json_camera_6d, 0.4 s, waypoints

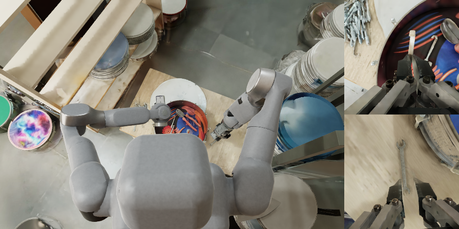R 268 128 1379, -6 38 92, -62 -74 26, 18. L -52 12 1355, -1 5 100, 100 -7 1, 6. Camera 1415, -2 -33 -95
{"right": {"position": [0.268, 0.128, 1.379], "rotation": [-0.785, 0.550, -0.283, -0.616, -0.742, 0.264], "gripper": 0.018}, "left": {"position": [-0.052, 0.012, 1.355], "rotation": [-0.067, -0.997, 0.048, 0.998, -0.067, 0.010], "gripper": 0.006}}

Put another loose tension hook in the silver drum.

{"right": {"position": [0.267, 0.142, 1.403], "rotation": [-0.791, 0.544, -0.280, -0.608, -0.748, 0.266], "gripper": 0.018}, "left": {"position": [-0.036, 0.039, 1.395], "rotation": [-0.067, -0.997, 0.046, 0.998, -0.067, 0.010], "gripper": 0.000}}
